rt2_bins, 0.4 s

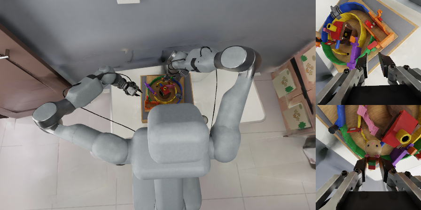R 503 -19 214, 12 30 -95, -86 51 5, 27. L 396 151 218, -6 -52 -85, -73 60 -32, 22. Camera -43 50 1316, 31 -1 -95, -5 -100 0

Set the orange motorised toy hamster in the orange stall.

0 105 156 129 126 127 144 255 122 135 127 125 130 134 197
